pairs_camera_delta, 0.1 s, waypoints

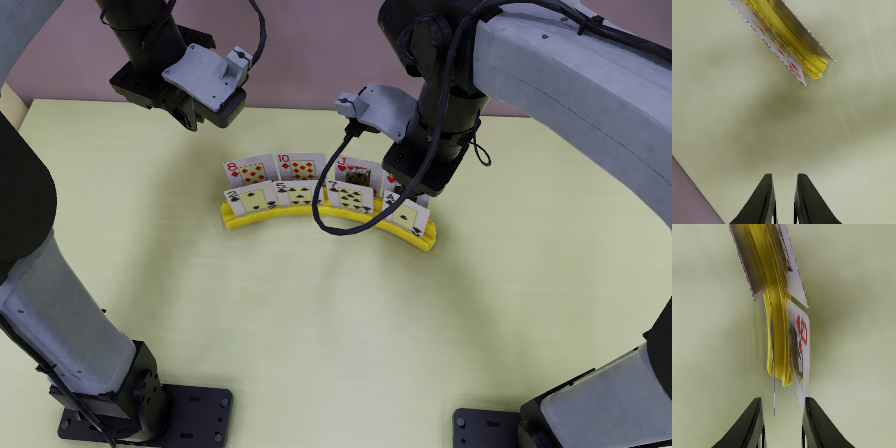R 94 -51 560, -6 38 92, 53 -77 35, 21. L -173 -129 569, 11 51 86, -49 78 -40, 12. Camera 611, -4 -46 -89

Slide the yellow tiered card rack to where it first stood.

R: position x=+15 y=+13 z=-19 rotation rx=+8.2 ry=-11.7 rz=+6.8 grip=+7 | L: position x=+0 y=-1 z=+0 rotation rx=+0.2 ry=-0.2 rz=+0.1 grip=+1
